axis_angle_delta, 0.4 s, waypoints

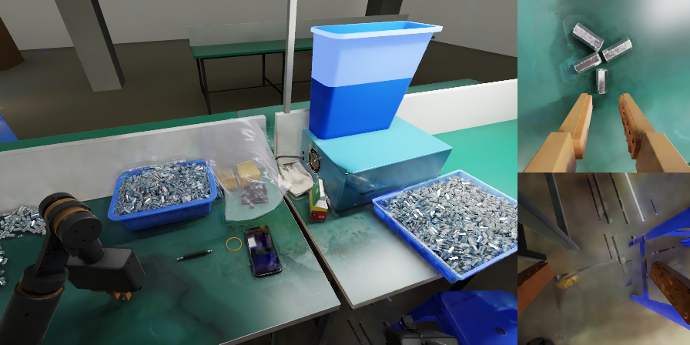R 512 -420 -257, 52 -1 -85, -2 -100 0, 72. L 514 319 30, -1 0 -100, -10 -99 0, 19. Base. Camera 224 -1 590, 80 -1 -60, -3 -100 -2

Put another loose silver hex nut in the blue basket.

right position: 0.0 0.0 0.0; rotation: 0.66 -0.27 -0.70 0.1
left position: 0.5 0.0 -1.1; rotation: 0.01 -0.17 0.99 1.8; gripper: 2.0
base: 0.0 0.0 -0.1
